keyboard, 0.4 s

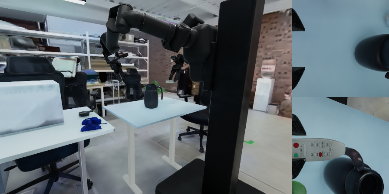R 246 124 1372, -36 85 -40, -74 1 68, 39. L -180 112 1144, 33 91 26, 63 0 -78, 62. Camera 354, 0 20 98, 100 0 0

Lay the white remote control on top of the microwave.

R> a50 r17 s19 k1 q1 x15 L> d28 r16 w14 i3 q4 l4 x1
